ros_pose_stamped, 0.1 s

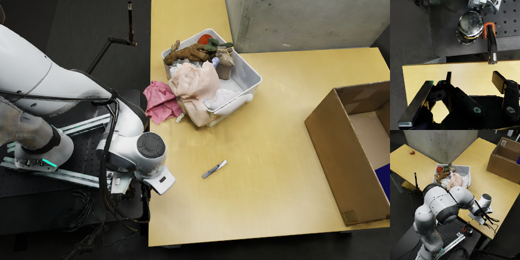R 376 -183 121, -19 -2 -98, 5 100 -3, 75. Camera 524 -421 1017, 4 44 -89, 100 -8 1
pose: {position: {x: 0.3759, y: -0.1830, z: 0.1207}, orientation: {x: -0.025, y: -0.995, z: 0.013, w: 0.095}}
gripper: {position: 0.0749}

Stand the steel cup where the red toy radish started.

pose: {position: {x: 0.3121, y: -0.1845, z: 0.1399}, orientation: {x: -0.081, y: -0.995, z: -0.003, w: 0.055}}
gripper: {position: 0.0809}
